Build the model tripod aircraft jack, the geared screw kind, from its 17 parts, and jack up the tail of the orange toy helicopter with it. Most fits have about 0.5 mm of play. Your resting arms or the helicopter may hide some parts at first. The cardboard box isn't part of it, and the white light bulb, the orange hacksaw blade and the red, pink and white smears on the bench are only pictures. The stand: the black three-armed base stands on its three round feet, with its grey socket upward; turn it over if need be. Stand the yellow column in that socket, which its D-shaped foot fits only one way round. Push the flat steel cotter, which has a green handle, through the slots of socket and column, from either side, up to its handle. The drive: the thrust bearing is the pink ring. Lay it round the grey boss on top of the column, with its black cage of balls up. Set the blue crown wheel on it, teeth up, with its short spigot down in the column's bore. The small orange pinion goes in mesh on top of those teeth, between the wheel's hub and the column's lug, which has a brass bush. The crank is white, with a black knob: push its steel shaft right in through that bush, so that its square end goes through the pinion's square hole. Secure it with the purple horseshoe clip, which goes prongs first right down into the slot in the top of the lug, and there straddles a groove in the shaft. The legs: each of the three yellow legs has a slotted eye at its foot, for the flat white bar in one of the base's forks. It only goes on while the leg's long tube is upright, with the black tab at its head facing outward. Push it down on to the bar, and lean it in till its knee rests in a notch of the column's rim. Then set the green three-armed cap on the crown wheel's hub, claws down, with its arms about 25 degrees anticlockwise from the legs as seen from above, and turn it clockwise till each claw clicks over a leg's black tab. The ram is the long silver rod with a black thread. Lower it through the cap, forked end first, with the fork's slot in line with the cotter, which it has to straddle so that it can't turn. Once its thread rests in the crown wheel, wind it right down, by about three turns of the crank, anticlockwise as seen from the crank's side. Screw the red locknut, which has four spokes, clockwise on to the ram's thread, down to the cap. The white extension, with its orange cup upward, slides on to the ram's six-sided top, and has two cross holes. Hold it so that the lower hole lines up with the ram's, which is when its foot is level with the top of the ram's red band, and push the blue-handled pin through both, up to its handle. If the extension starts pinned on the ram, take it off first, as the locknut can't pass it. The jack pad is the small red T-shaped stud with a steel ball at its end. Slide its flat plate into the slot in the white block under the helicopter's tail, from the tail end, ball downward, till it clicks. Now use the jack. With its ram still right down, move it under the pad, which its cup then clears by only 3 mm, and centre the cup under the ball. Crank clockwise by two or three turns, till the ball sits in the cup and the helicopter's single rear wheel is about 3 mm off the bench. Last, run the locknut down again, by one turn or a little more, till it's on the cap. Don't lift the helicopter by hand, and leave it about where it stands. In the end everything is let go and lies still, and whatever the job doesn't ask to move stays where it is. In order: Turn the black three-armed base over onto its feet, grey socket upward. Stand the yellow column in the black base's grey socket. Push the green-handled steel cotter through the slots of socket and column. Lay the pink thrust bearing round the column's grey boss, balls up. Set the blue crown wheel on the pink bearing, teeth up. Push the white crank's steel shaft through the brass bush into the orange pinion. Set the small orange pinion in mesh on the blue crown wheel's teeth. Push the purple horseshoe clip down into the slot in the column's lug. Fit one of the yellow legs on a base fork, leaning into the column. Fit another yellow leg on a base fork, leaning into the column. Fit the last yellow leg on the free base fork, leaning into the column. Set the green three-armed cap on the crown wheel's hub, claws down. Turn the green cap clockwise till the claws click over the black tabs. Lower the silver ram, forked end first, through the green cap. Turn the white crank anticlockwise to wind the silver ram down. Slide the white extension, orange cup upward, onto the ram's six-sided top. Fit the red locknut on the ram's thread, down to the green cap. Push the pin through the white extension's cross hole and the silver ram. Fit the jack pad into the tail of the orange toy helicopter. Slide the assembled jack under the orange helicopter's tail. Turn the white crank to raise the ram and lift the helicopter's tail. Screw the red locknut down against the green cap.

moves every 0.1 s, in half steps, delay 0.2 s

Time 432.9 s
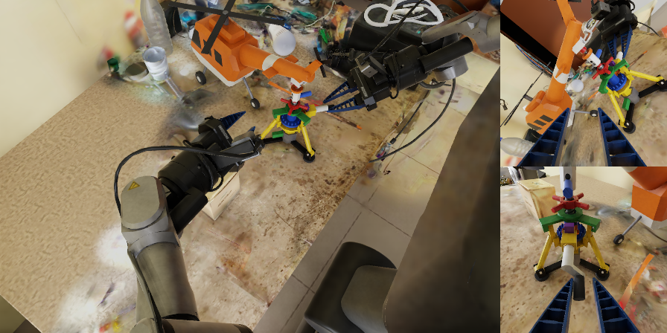C561 R550661382415550485480495598025e636572361 L499636354557517580551570449037e484593244

hold
hold
R514494501
R527486503
R529468506500500500490
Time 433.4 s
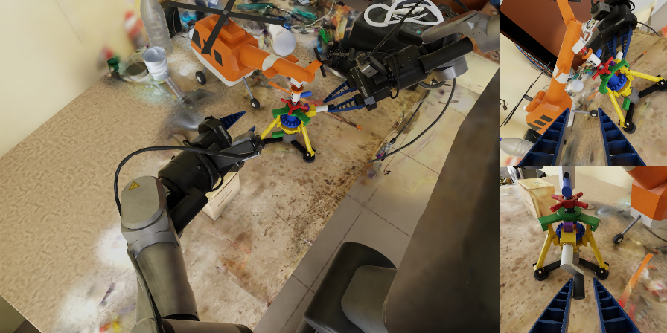C561 R551660382415550486480495598026e637571361 L499636354557517580551570449037e484593244

R524454506499498501490
R480438504497496503477
R443432502496496504483
R409446500494492508495
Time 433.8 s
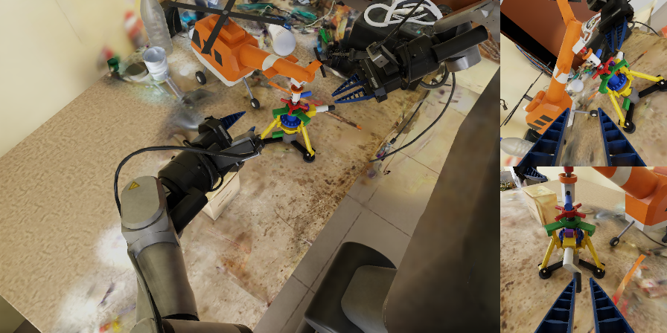C561 R554655383414550485480495598017e639567361 L499636354557517580551570449037e484593244

R398468502494492508500
R412490503495494507500
R430502503497496505500
R465506499e479530500
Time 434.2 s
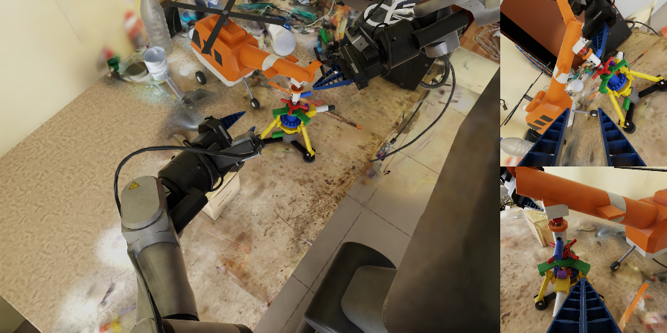C561 R539645384413546479476499597000e634564367 L499636354557517580551570449037e484593244

R486500499e495516497
hold
hold
hold
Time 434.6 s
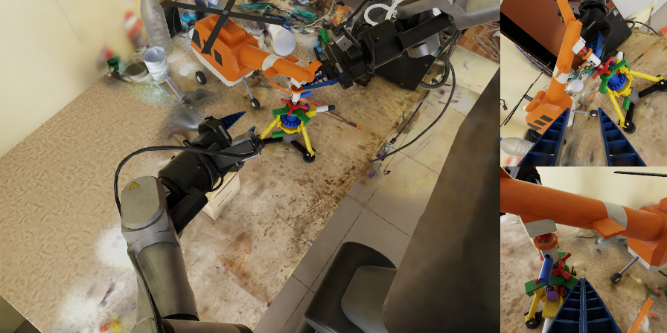C561 R530645384413543477475500597000e629569368 L499636354557517580551570449037e484593244

hold
R493502495
R482502492
R485502489
R494500490
R504502480
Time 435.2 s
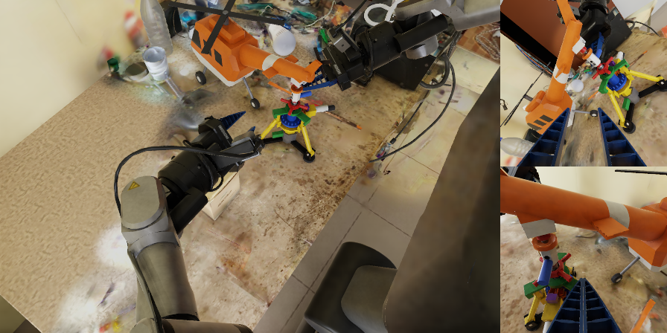C561 R529645383413543477475500597000e629570368 L499636354557517580551570449037e484593244

R508504469
R511502464
R511502458
R511502453
